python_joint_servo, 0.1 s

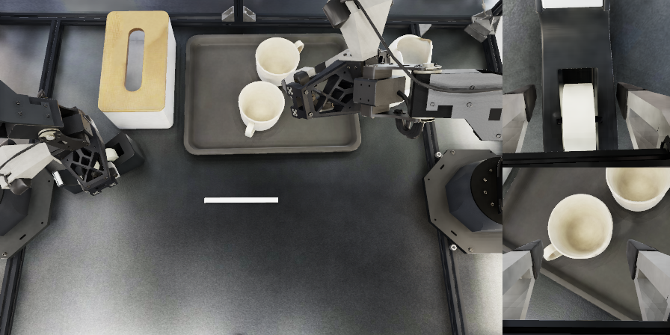R joints -10 -13 32 -40 43 77, 159 -97 211, 52 45 -73, 49 -85 -17, 61. L joints 21 -10 57 1 45 171, 71 271 31, -1 1 -100, 88 48 0, 60. Camera -127 -1 691, 28 -3 -96, -1 -100 2
right.servo_j([-0.173, -0.226, 0.554, -0.698, 0.757, 1.340])
right.gripper.move(0.061)
left.servo_j([0.365, -0.181, 1.003, 0.010, 0.777, 2.991])
left.gripper.move(0.060)

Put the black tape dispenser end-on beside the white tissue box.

left.servo_j([0.374, -0.184, 1.009, 0.009, 0.777, 2.984])
left.gripper.move(0.061)
